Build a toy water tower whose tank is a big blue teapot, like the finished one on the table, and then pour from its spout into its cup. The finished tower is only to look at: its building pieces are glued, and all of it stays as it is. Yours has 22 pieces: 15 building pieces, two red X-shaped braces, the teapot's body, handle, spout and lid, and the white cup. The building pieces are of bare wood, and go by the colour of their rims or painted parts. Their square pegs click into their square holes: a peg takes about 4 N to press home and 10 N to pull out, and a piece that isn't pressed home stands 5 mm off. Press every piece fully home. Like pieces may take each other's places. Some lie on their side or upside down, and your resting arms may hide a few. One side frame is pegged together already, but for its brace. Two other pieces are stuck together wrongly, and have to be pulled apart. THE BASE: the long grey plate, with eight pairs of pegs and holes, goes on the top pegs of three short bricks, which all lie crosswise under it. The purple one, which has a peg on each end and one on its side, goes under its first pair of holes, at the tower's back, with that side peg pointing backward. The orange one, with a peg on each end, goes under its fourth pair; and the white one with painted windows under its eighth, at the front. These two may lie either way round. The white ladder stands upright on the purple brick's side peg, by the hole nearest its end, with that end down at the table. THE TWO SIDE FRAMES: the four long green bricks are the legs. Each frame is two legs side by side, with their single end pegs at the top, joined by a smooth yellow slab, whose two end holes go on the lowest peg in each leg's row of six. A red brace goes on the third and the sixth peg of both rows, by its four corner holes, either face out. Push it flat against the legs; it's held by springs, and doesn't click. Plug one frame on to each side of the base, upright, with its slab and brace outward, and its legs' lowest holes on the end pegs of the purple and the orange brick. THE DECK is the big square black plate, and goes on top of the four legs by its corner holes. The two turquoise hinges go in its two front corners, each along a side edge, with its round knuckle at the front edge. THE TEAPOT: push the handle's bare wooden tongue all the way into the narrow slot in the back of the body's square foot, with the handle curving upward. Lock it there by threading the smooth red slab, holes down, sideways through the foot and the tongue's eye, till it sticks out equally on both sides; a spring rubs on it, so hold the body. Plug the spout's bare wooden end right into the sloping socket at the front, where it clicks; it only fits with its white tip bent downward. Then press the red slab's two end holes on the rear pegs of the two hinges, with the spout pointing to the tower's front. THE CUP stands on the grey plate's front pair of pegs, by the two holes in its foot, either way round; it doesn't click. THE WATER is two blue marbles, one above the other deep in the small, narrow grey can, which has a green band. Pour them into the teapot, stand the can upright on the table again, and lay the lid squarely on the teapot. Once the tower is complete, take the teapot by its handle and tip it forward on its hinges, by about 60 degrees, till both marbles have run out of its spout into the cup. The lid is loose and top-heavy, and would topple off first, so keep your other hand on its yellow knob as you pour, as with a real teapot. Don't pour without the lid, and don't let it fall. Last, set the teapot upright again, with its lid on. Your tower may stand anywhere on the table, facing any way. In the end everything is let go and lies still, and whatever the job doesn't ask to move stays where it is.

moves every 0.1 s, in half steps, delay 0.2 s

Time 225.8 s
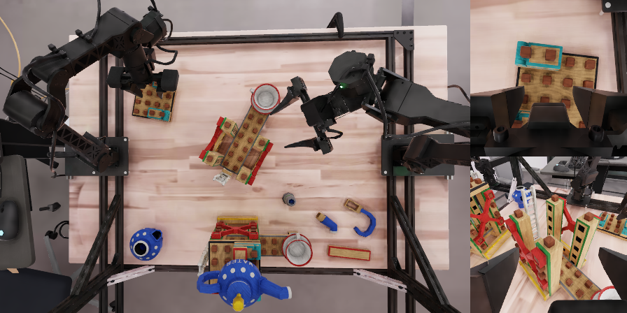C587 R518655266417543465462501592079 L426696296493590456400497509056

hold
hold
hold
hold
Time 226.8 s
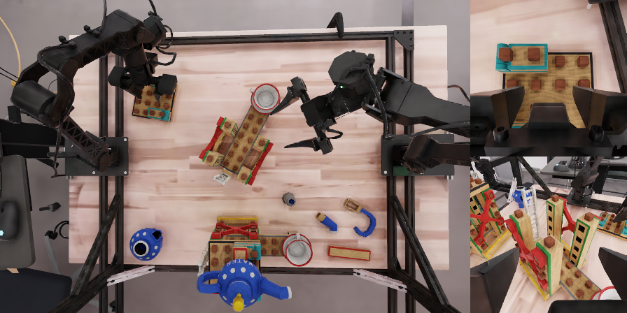C587 R517655265417543465462501592079 L423703294491587451402500518056

L501508498499500502474
L499504497499500502474
L500500500500500500483
L500500500500500500486
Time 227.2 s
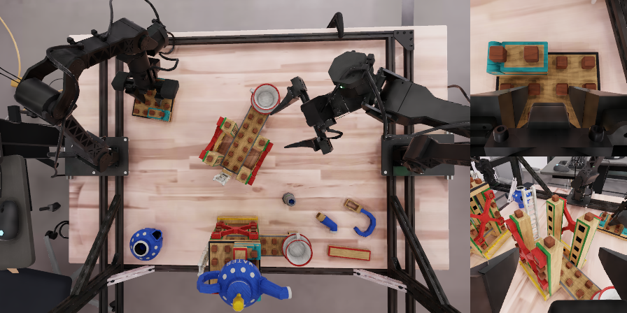C587 R517655265417543465462501592079 L423708293491587451402500518046

L500500500500500500486
L500500500500500500486
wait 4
L502482501502500501490
L504466502504498500490
L514424503514490498490
L524392501521482497490
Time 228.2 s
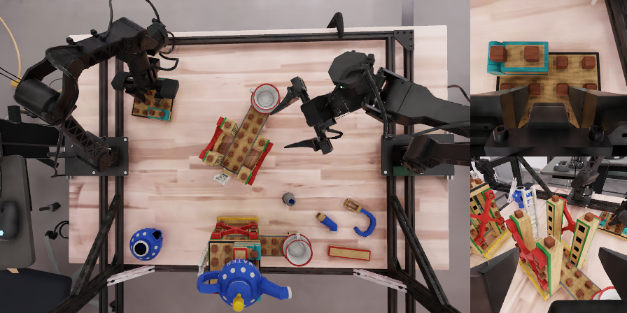C587 R517655265417543465462501592079 L423706293491587451402500517045

L534370494529472494490
L534366485533466492490
L557382488529460490490
L578398491525454490490
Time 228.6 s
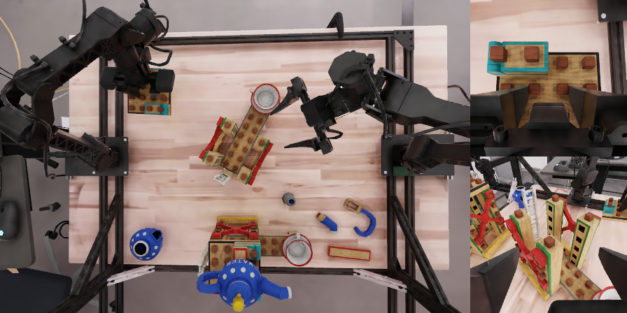C587 R517655265417543465462501592079 L428684293499594465400500503045

L603412486517450488490
L615416483512446486490
L619416467503446481490
L615412456498446477490
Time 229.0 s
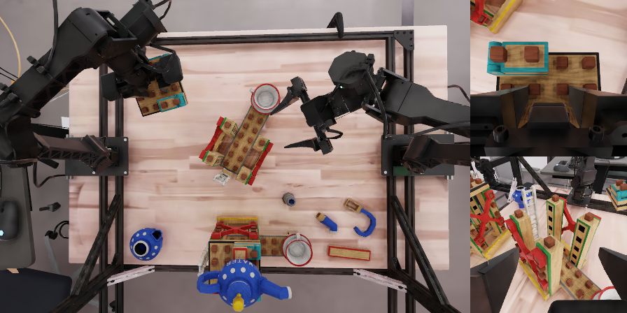C587 R517655265417543465462501592079 L445664291513598483404508472045

L606408438490448475490
L601404427486450475490
L591416415478454476490
L583428407473458478490
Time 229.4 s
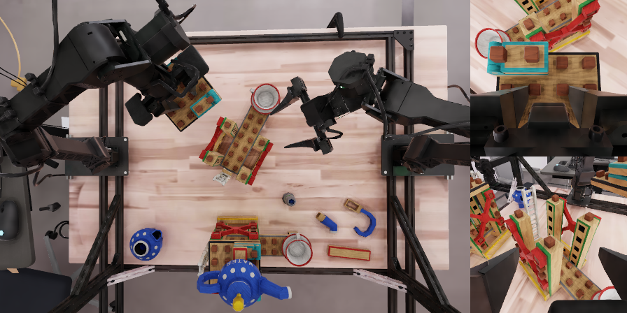C587 R517655265417543465462501592079 L468647280532594489423519439045

L583484414470466488490
L584532421470474497490
L574574432475480506490
L562586437479484506490
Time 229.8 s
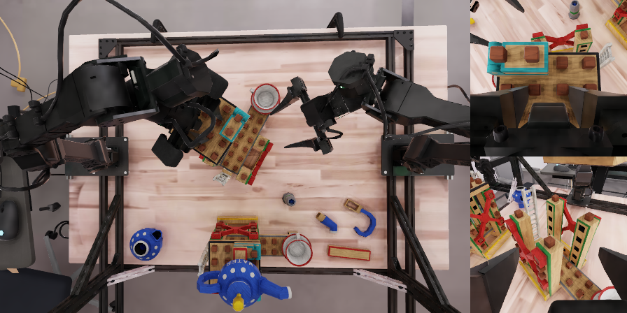C587 R517655265417543465462501592079 L485638263545588483445513418045

L536570458487490505490
L518550478493494501490
L507522495
L504508497
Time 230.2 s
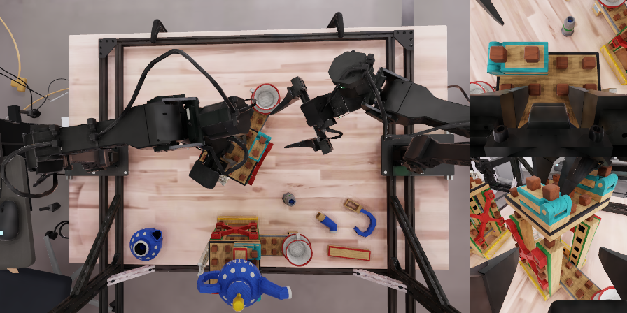C587 R517655265417543465462501592079 L495654252543587477453500412045

hold
hold
hold
hold
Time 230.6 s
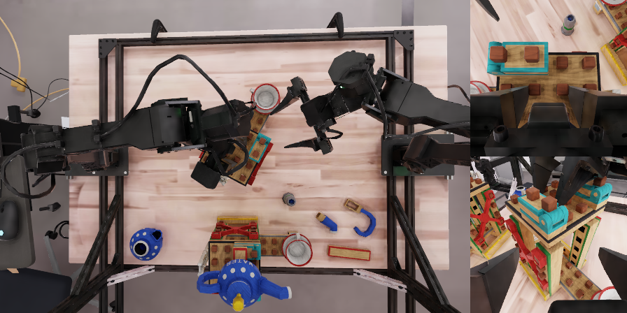C587 R517655265417543465462501592079 L496656251544587477453500412045

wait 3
L501502503
L502506501498502499490
L500506500
hold
L500504500
L500510500
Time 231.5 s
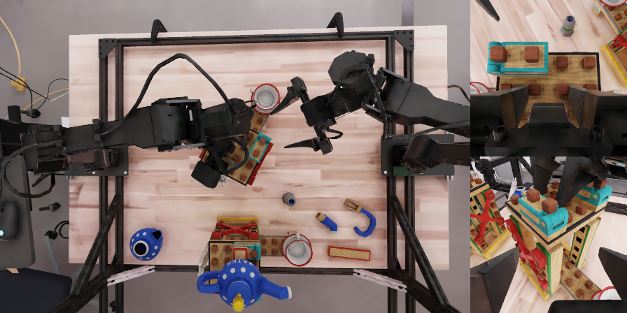C587 R517655265417543465462501592079 L496656251544586476453500412045

L503510499
L503512499
L500508500
L500504500
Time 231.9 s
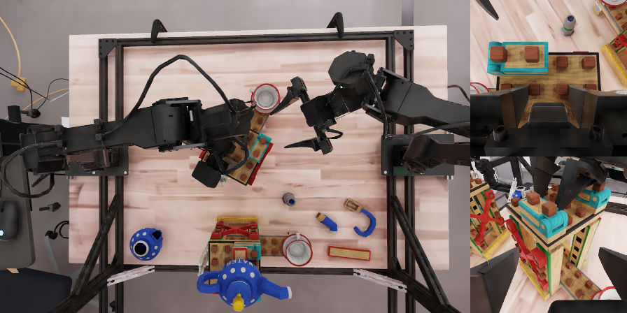C587 R517655265417543465462501592079 L496658251544586476453500412045

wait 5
L497512501500500504490
L495522502501500507490
L495530502500500509490
L492538503499500511490
L490542502499498511490
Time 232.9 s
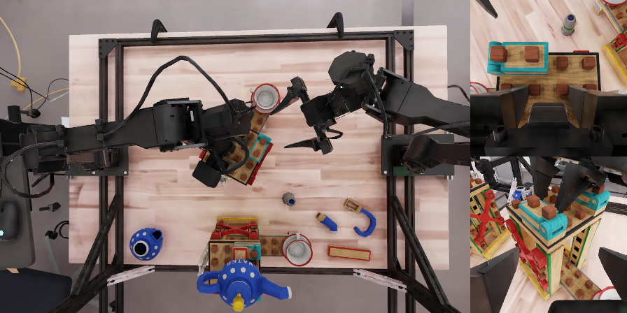C587 R517655265417543465462501592079 L496658251545586476453500412045

L490538502499498511490
L493522501501500507490
L496512498
L503490499499500497490
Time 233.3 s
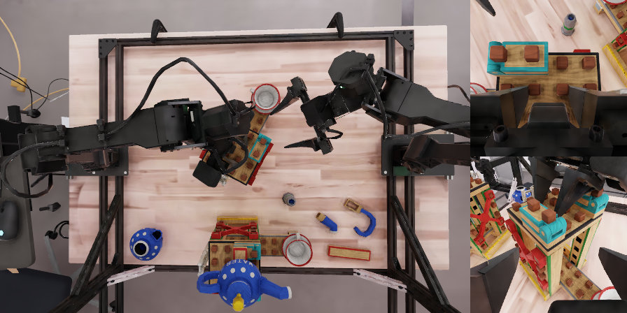C587 R517655265417543465462501592079 L496660251545586476453500412045

L507476499499500493490
L505490498
hold
hold
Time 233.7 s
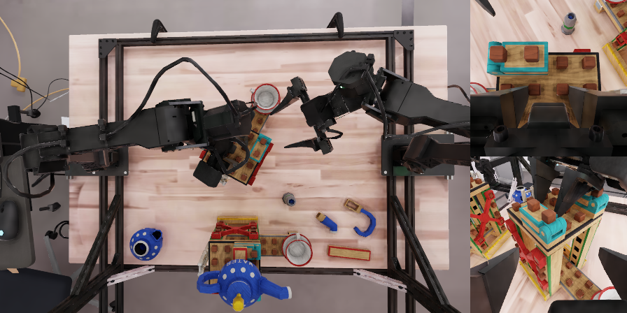C587 R517655265417543465462501592079 L496660251544586476452500412045

hold
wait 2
L500500500500500500514
L498500499500500500514
L499500502500500500511
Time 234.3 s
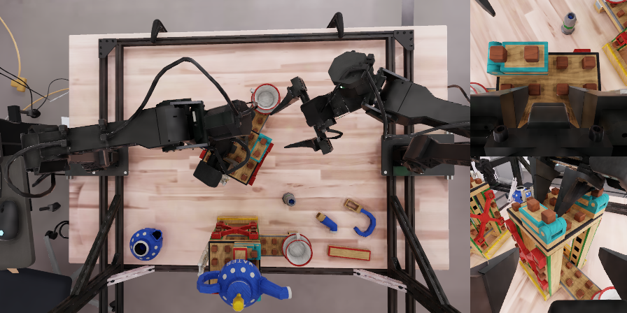C587 R517655265417543465462501592079 L496660251544587476452500412046

hold
hold
hold
hold
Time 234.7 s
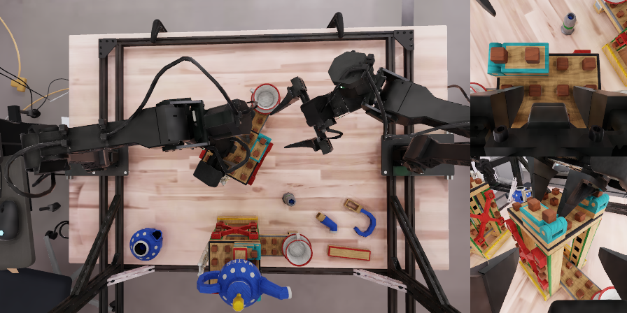C587 R517655265417543465462501592079 L496660251544586476453499412057

L498498499
L498494499
L494474504
L488450507
L487444509
L488450507
L492474503
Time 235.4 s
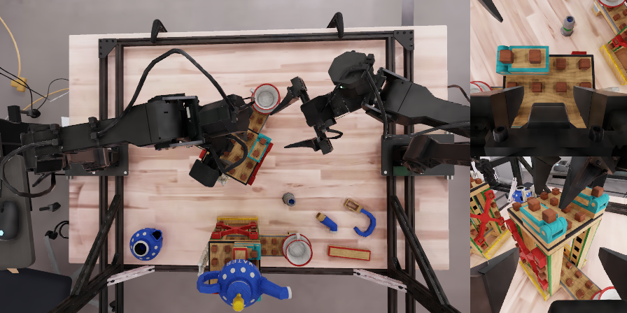C587 R517655265417543465462501592079 L495653252544586476453500412057

L496492500
hold
hold
hold
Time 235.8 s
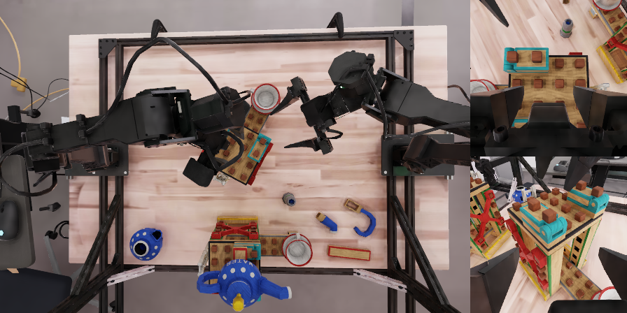C587 R517655265417543465462501592079 L493648253544586476453500412057

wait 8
R506508478491500491500 L481498484502506501508
R512518453484500483500 L460498467504512502508
R532536413473504464500 L424502441508524506505
R548548390464506451500 L398506427512534508500
R568556380464510442460 L401520407516548508500
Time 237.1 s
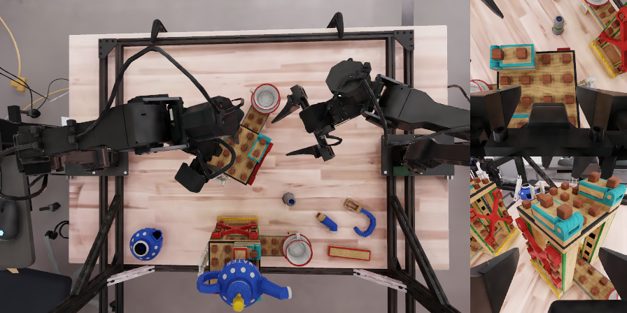C587 R519657259421547461462511592079 L488648248542587474447500415064

R582560382466512437460 L416534394519558507500
R599560395476514435464 L432548380523570507500
R607558405483516436483 L437554373525578508500
R616560423492518438494 L431558377526584506500
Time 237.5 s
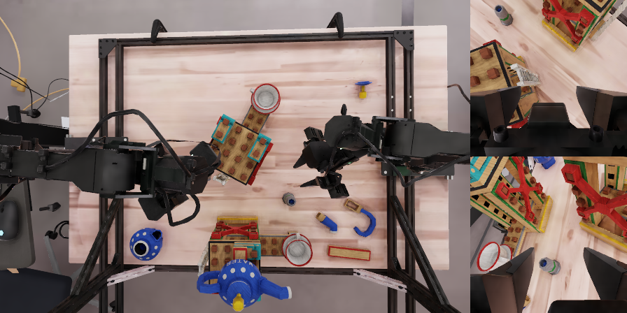C587 R534668235441566453480545587043 L469652229528592472421505439065

R621558435499520439500 L422558382525584503500
R622564437510522438500 L410556393526584502500
R619570436519524438500 L401554402526586502500
R617574439533526447500 L392552416525588499500
